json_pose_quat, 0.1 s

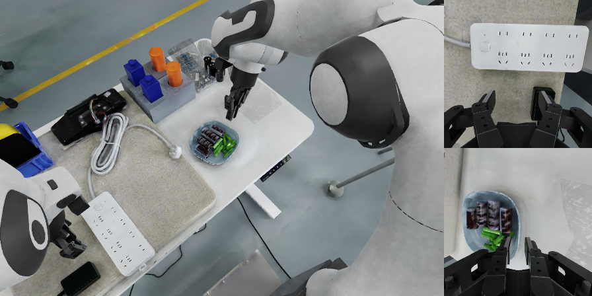R 555 -350 73, -14 40 -91, 30 -86 -42, 19. L 449 170 155, 0 -1 -100, -99 -13 0, 59. Camera 143 0 781, 40 -30 -86, -59 -80 1
{"right": {"position": [0.555, -0.350, 0.073], "rotation": [0.212, -0.962, -0.165, 0.037], "gripper": 0.019}, "left": {"position": [0.449, 0.170, 0.155], "rotation": [0.004, 0.750, -0.661, 0.001], "gripper": 0.059}}

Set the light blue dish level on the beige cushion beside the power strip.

{"right": {"position": [0.554, -0.348, 0.071], "rotation": [0.212, -0.963, -0.161, 0.039]}, "left": {"position": [0.449, 0.170, 0.154], "rotation": [0.005, 0.750, -0.662, 0.001]}}
